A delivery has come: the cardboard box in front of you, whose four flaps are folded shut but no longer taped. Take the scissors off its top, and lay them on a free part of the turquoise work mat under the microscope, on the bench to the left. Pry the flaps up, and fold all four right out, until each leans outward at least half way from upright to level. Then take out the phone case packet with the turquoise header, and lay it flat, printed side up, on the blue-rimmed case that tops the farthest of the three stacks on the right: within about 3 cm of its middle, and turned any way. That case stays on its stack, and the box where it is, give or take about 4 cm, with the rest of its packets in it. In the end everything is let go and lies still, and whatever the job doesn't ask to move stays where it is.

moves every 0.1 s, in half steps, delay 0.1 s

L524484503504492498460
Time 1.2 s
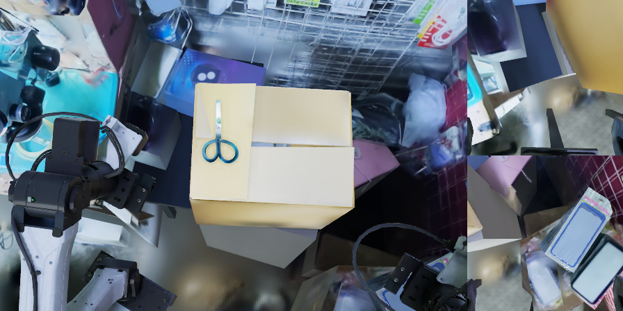C569 R583687267523589540587500450098 L450689317522589540587501451099

L548468506509482495460
L581444512516470492460
L593426524523452488473
L600434536523438488481
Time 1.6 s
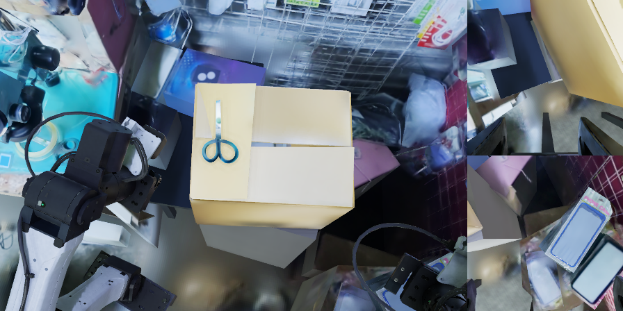C569 R583687267523589540587500450098 L464682315524586544586502449038

L597448544520426487494
L590470548515422485500
L586480548516424483500
L568486539515434481500
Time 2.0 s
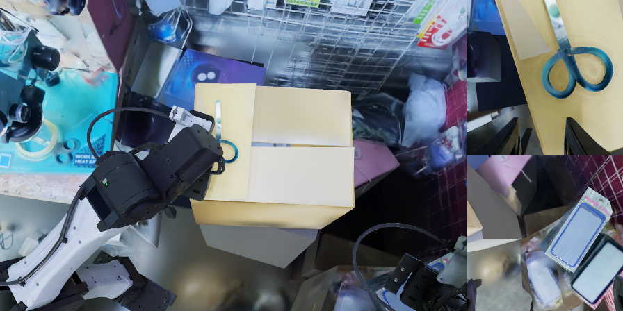C569 R583687267523589540587500450098 L485678321515584553596500473033

L557482531515444481500
L525484523513460486500
L502486517510472493500
L485490510508482498500
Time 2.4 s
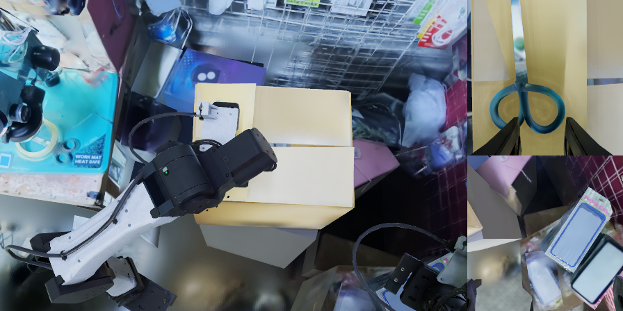C569 R583687267523589540587500450098 L494678324511580559599492492033

L484490508507488501500
L485490506505492502500
L487492505505494502500
L488492504
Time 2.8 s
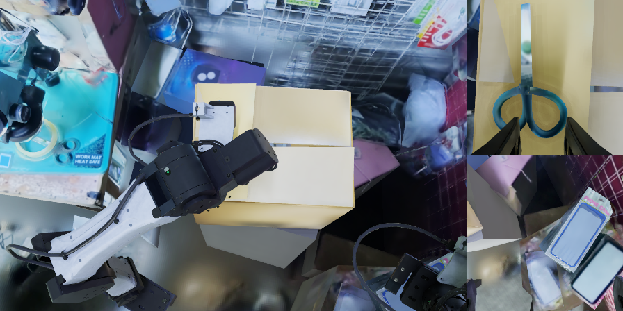C569 R583687267523589540587500450098 L493677324509579560600492496033

L493496504
L496496500
L497496499
hold
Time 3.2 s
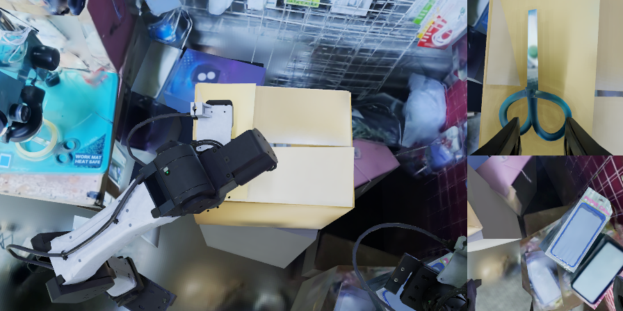C569 R583687267523589540587500450098 L492676325507578562600493497033

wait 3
L500502504498502501500
L499504512
L500504513
L500506518499502503500
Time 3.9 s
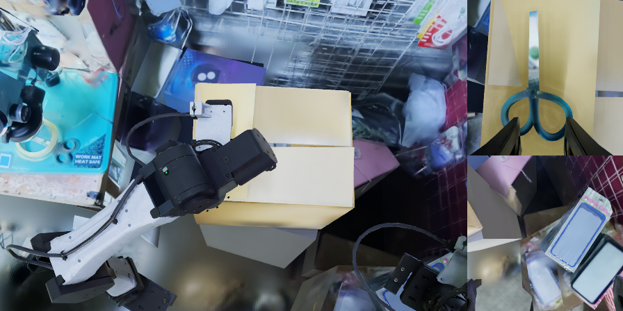C569 R583687267523589540587500450098 L492676326507578562600493497033

L503508519
L506510520
L507512521
L507516521496502502500
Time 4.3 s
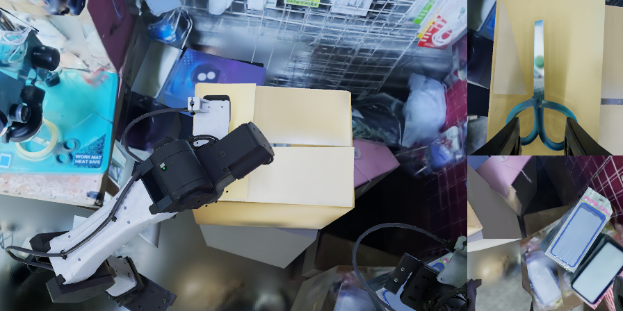C569 R583687267523589540587500450098 L491676328506578563600494498033

L507518519495502503500
L510520520495504503500
L511522521493504504500
L513522520493504504500
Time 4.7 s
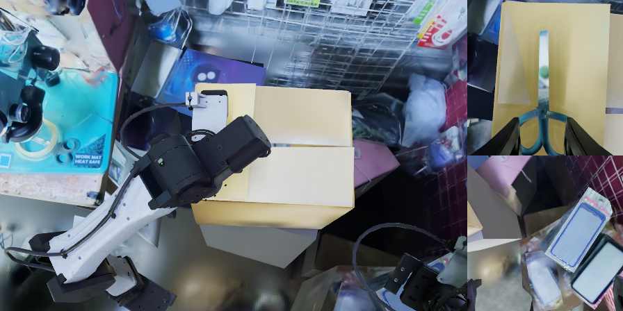C569 R583687267523589540587500450098 L490676330505577563600494498033

L514524522493504504500
L514522522495504503500
L513520520495504503500
L514522522495504503500
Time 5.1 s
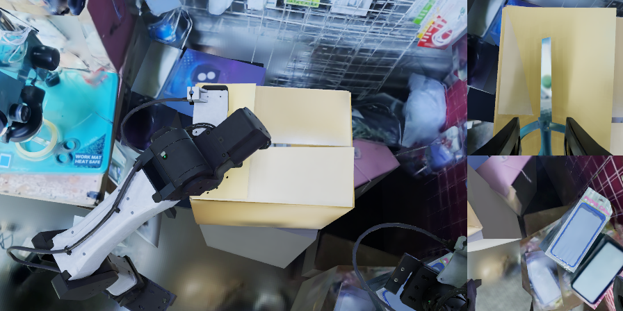C569 R583687267523589540587500450098 L490677332504578563600496498033

L514524522495504503500
L514524522494504501500
L513526520494504501500
L513530520493504504500
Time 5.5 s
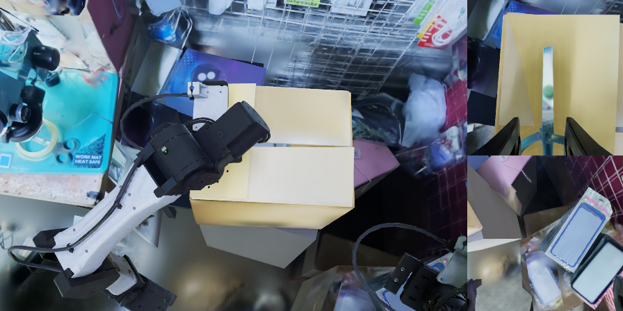C569 R583687267523589540587500450098 L489677335503578563600497498033

L514530518493504504500
L515534515494504501500
L514536513494504501500
L514534509493502499500
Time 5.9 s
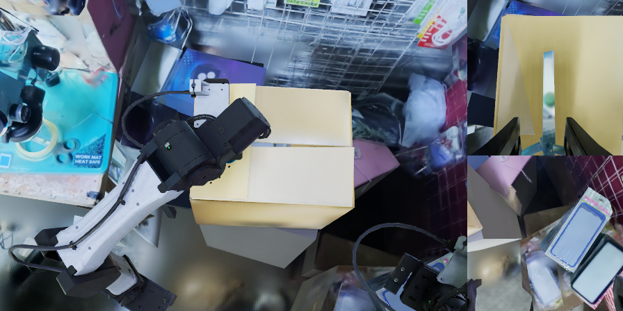C569 R583687267523589540587500450098 L490681336501579562600500498033

L511524508
L510524506
L509524504
L506520503
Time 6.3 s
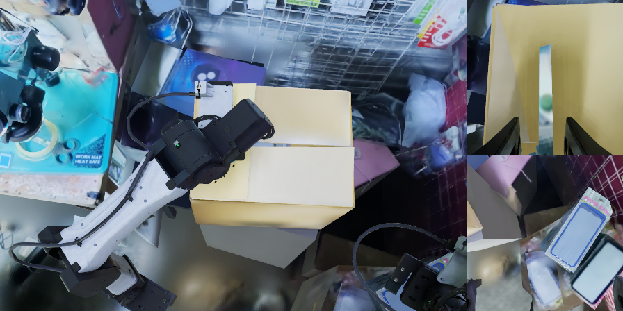C569 R583687267523589540587500450098 L490684337500580561600501498033

L505516502499502494500
L503514501499502494500
L503518501499502494500
L505524502
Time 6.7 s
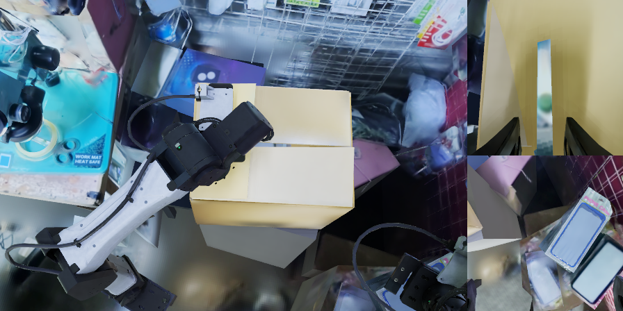C569 R583687267523589540587500450098 L491685337502579562600499498033

L505526502
L505526502494502501500
L500500500500500500500
hold
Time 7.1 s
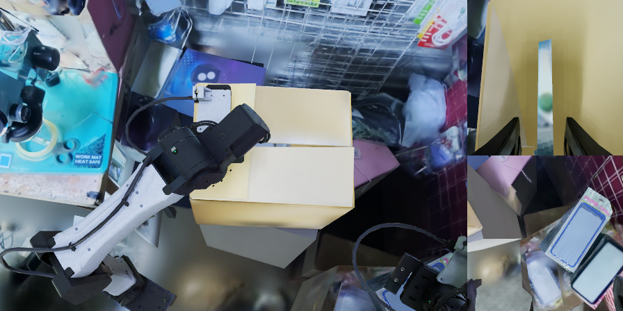C569 R583687267523589540587500450098 L490685337503578563600497498033

hold
hold
L498502501500500500468
L500500500500500500468
L500502500500500500486
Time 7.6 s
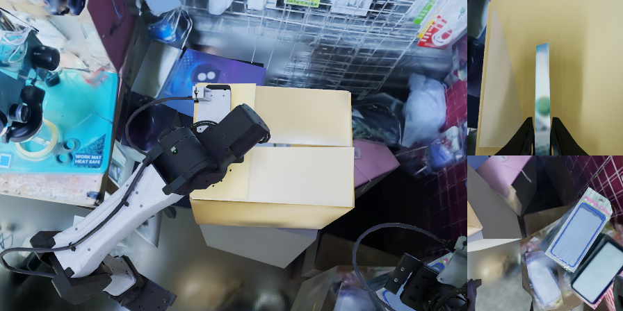C569 R583687267523589540587500450098 L490685337503578563600497498010

L501500502500500500492
L501502502500500500492
L501502502500500500492
L501500502
L501502502
L501500502
L502500499
L493468499
L484436499503502501492
R481486524509496509500 L442432501502506504492
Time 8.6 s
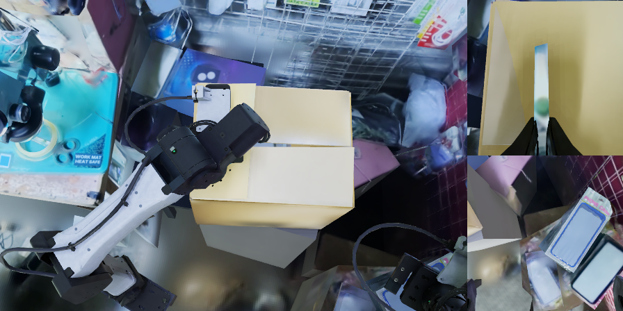C569 R583687267523589540587500450098 L490678337505576565600495498010

R461472547516492519500 L399452501497508508492
R438452580528486528500 L355494499489514514492
R421438600537484537500 L343510494486522512492
R410434605541484544500 L349536495483524511492
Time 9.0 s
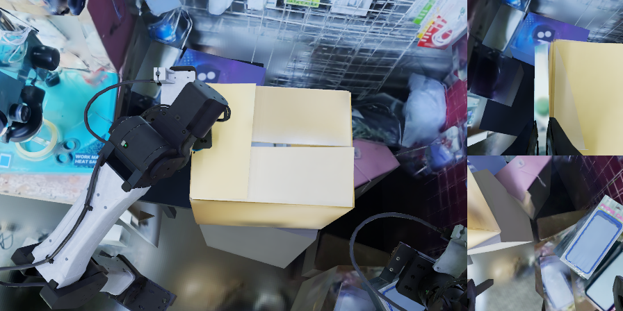C569 R577682276513586549589512457098 L468675339499578563600500501010

R407434607541484549500 L372552506485526506492
R402436607542484550500 L398578521485526506492
R399438609545482551500 L411594533484524504492
R397444605538484552500 L418598542488522502492
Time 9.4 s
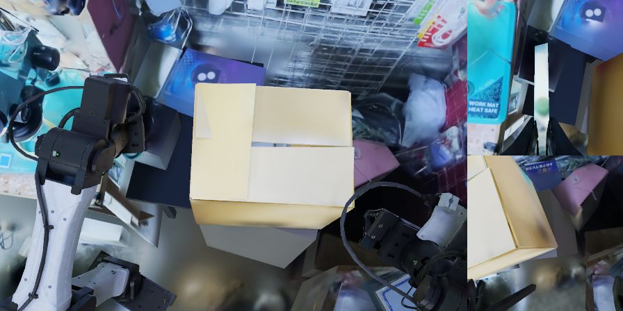C569 R563676291490576564587538469098 L441687339494585552600506502010

R400450602529486552500 L419596551494520501492
R400468595515486555500 L431588558502516499492
R404474588504488556500 L440584567507514496492
R401478578499488555500 L452582577510510497492
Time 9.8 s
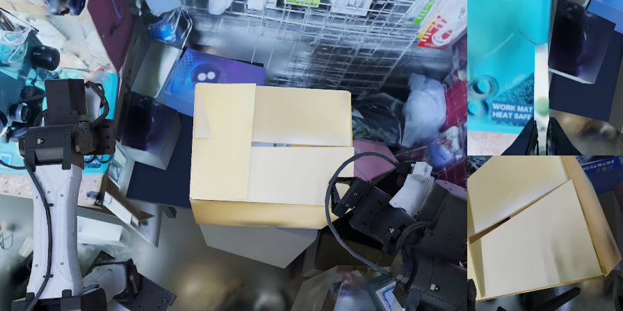C569 R548674305467567567576561477098 L426705343492589544600508502010

R399480570496488554500 L454584585512506496492
R396486565495488555500 L462578583513504495492
R396490565495488555500 L462570578516502496492
R397490567495488555500 L479538558516502496492
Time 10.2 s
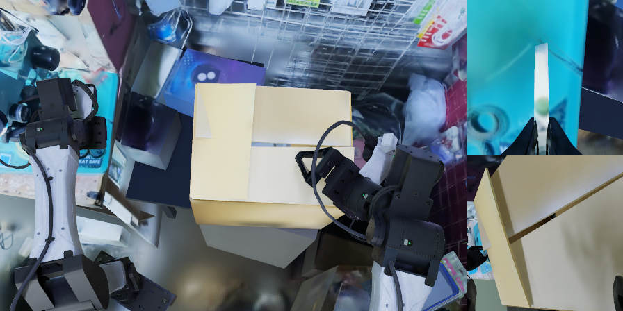C569 R530675316445559559558578476098 L417721353491590543600508504010

R397492567494488553500 L493512542516504496492
R404498563493488551500 L505496531513506495492
R413500559491488548500 L508496520511506494492
R443494541496492536500 L507500514506506495492
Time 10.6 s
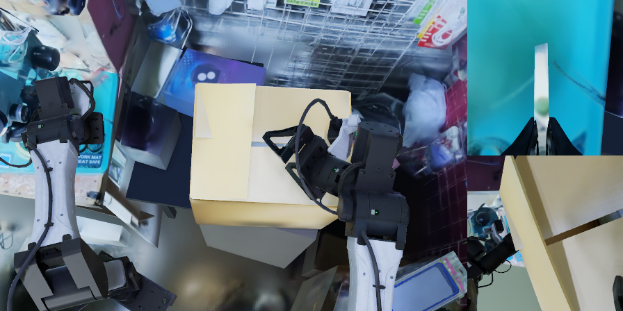C569 R518678323432550553542587474098 L415721356490588546600509504010

R468488526500496522500 L508502511506506495492
R486484512505498513500 L506502508504504495492
R491484509506496508500 L505504506
R492488506507496505500 L504502503
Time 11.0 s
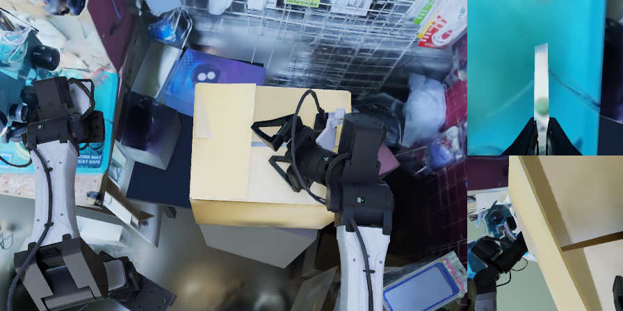C569 R515678326428545553535589472098 L416721357493587549600507502010

R493490504506496503500
R493492504504496503500
R495496503
R496498502
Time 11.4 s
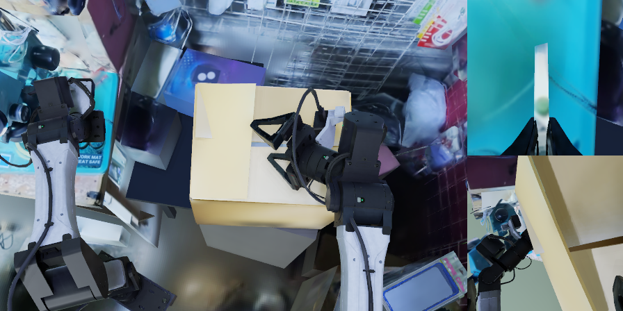C569 R514677326426543553534590474098 L417721358494587549600506502010

hold
hold
hold
R500496500
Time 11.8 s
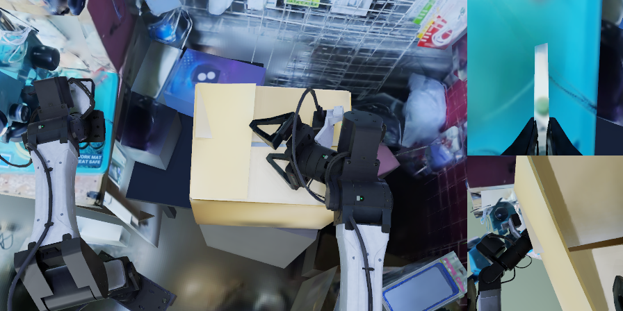C569 R514677327426543552534590474098 L417721358494587549600506502010

R500496500
hold
hold
hold
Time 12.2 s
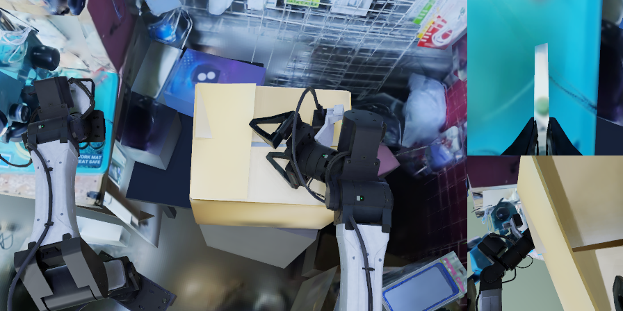C569 R514676327426542552534591475098 L417721358494587549600506502010

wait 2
L499506498
L499512498
L499518498
L497516504
L497506506
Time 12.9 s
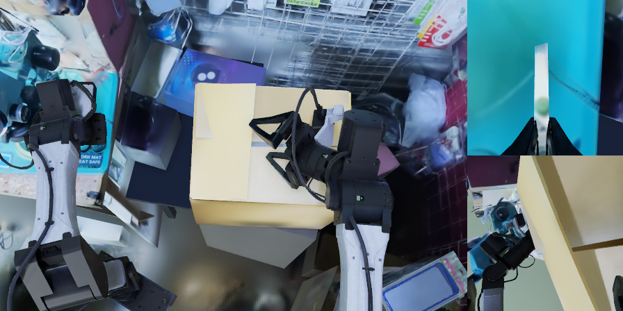C569 R513676327426542552534591475098 L417725356494588547600506502010

L496504509
L496506509
L497512506
L497514506
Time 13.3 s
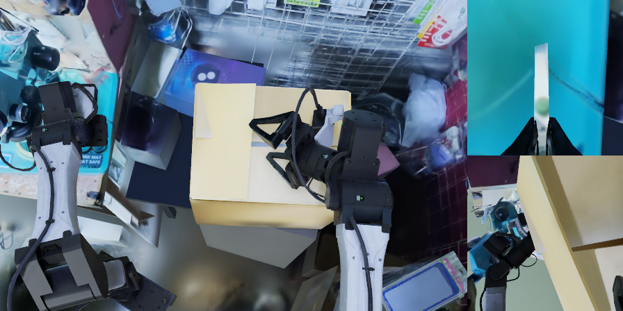C569 R513676327426542552534591475098 L417726357494588548600506502010

L500500500500500500492
hold
L500498500
hold
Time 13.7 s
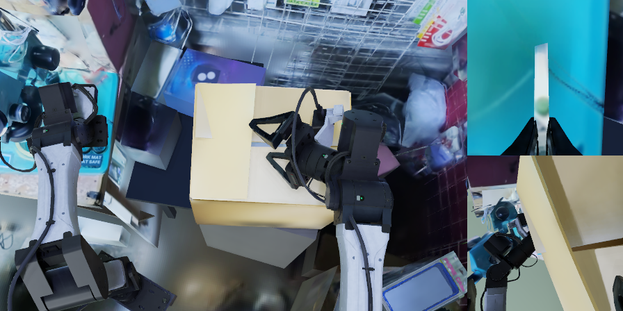C569 R513676327426542552534591475098 L417726357494587548600506502010

R497506499 L500500500500500500524
R496512500 L500498500500500500524
R496514500 L500498500500500500518
R496518500
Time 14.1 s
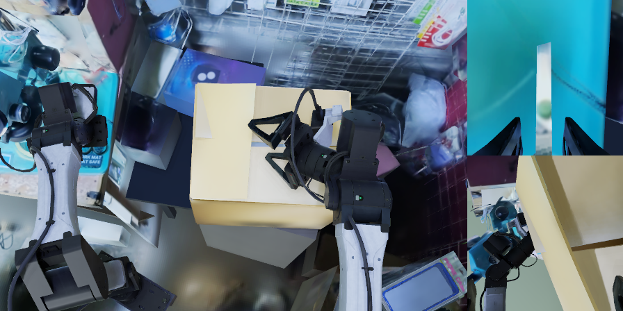C569 R513678327425543551534590474098 L417726357493587548600506502032

R496514500
R496508500
R495504498506502499500
R494510497
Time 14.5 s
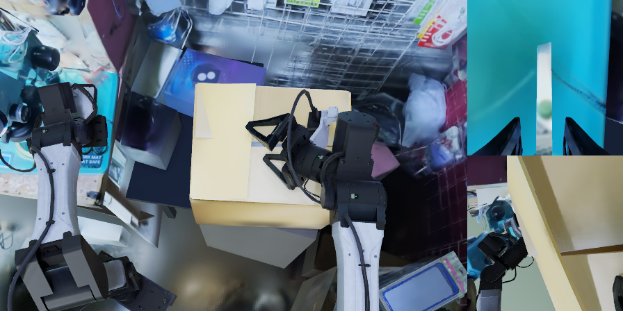C569 R512680328425542551534591475098 L417726357493587548600506502032

R500500500500500500500 L500500500
R500500500500500500500
hold
hold
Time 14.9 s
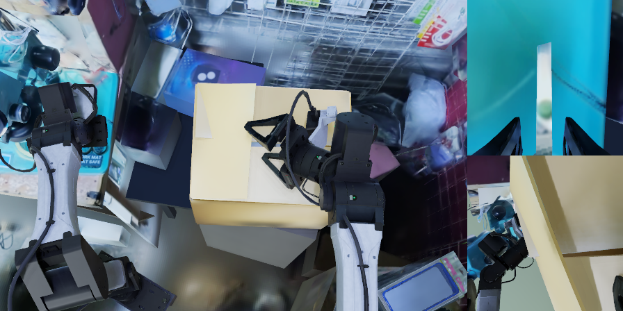C569 R512680328425542552535591477098 L417726357493587548600506502032

hold
R486498498 L501476497
R470498498498502501500 L502454495
R456496502 L504432487
R454496506 L507424478
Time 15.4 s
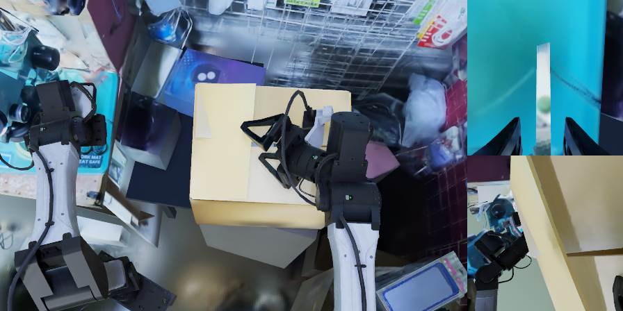C569 R507680327424542550535591477098 L417721356494587548600506502032

R458496510 L518424443497498499500
R464496517500506500500 L529420413496496497500
R479496516500506500500 L539412389495496496500
R489496513 L543410379495494494500
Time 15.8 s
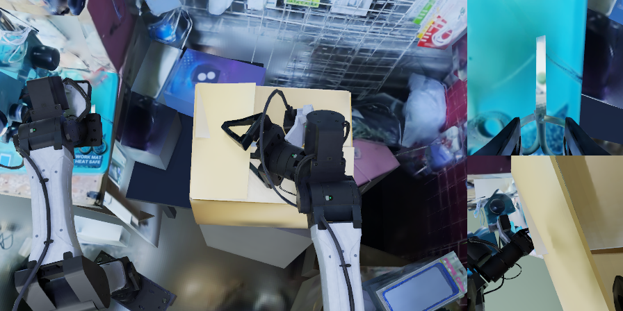C569 R501680328425543550536590476098 L419710347494588547600505503032

R491468509 L545418375492494493500
R487440509 L546426372489494492500
R464410505504504507500 L541440384489494492500
R444396497506502511500 L536450396490494494500
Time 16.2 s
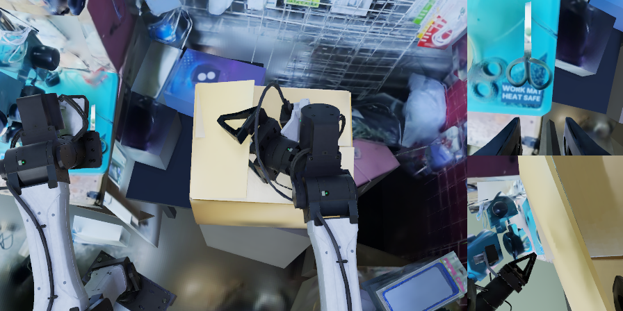C569 R499673330425542552536591477098 L426696331496589546600502504032

R413410493502504512500 L523474427491494496500
R392428500500508513500 L513490455492496497500
R378470512494512510500 L503500476496496500500
R374496523492514506500 L501498488
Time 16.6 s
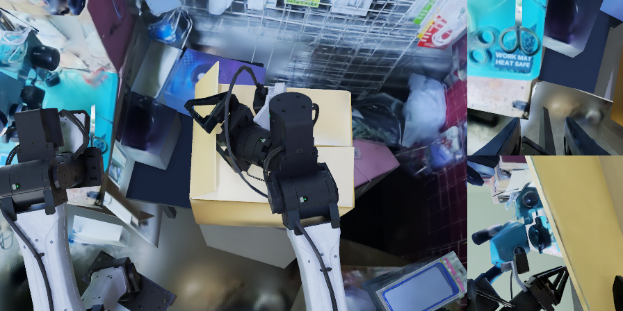C569 R482660328423537552532593482098 L428693322498591542600500505032

R390522530491516500500 L499496494
R406540535492516497500 L498494496
R433550532493516495500 L498494496
R449552531495514496500 L499494498
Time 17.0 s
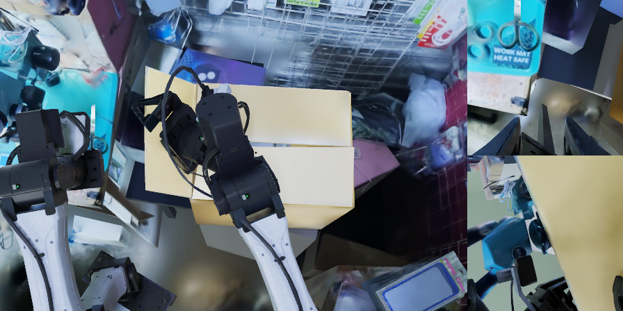C569 R463667331425542552535591476098 L429693322498591542600499506032

R502528517499522498500 L499496498
R547510505501532502500
R597494488501544502500
R624456474510552506500
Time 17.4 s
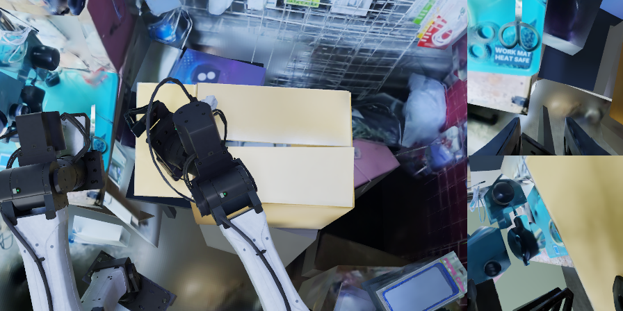C569 R463679330432550554537587466098 L429692321497591542600500506032

R641452476517564507500
R644472486520574508500
R622496495517572507500
R607508505514566506500
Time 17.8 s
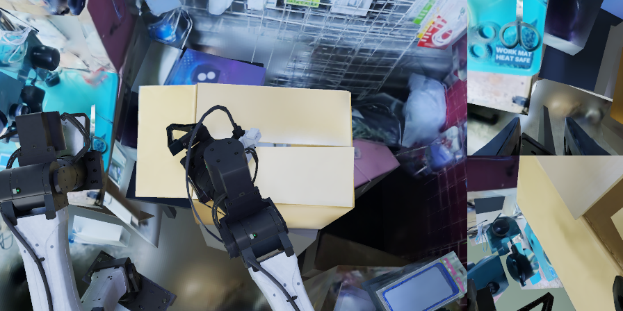C569 R482679322451549572528587460098 L429692321497591542600500506032

R575492515514548506500
R550480514513534507500
R536480513509522504500
R527482509507516505500
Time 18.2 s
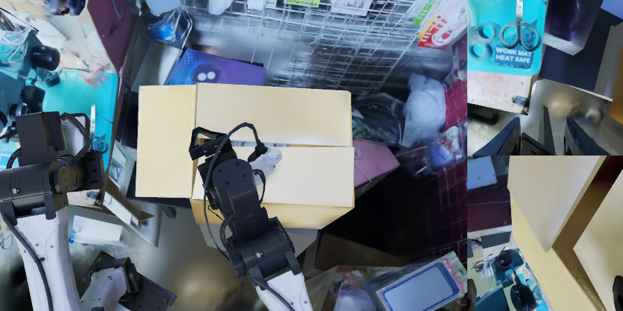C569 R488680323464546581521589459098 L429692321497591542600500506032

R521482505507512505500
R520482503507510505500
R517482502507508505500
R513482500506506503500
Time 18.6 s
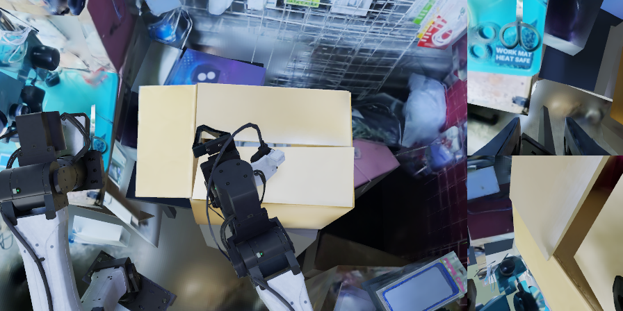C569 R490680324466545583518589459098 L429692322497590543600500506032

R506484499
R502492499
R497502499
R497506499
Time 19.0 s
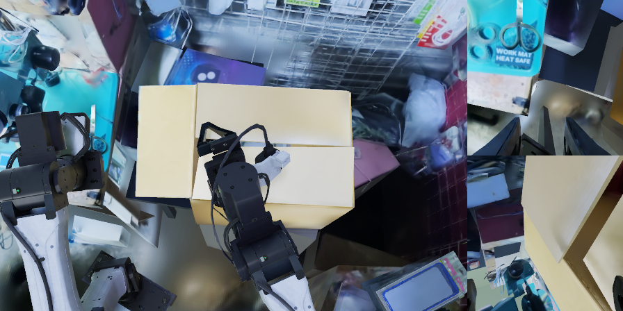C569 R491677324467542585516591461098 L429692322497590543600500506032

R497506499
R497504499
R497504499
R497504499
R497504499
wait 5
R498510513 L500500500500500500540
R495516525 L500500500500500500540
R493516539 L500500500500500500540
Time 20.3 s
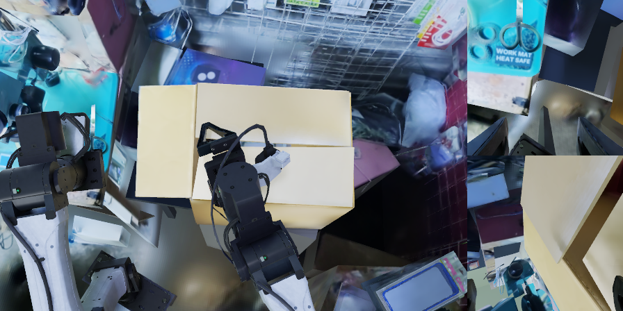C569 R491678324468542585516591461098 L429692322497590543600500506071

R494514553 L500500500500500500528
R495502559 L500500500500500500519
R496494558 L500500500500500500506
R496494556
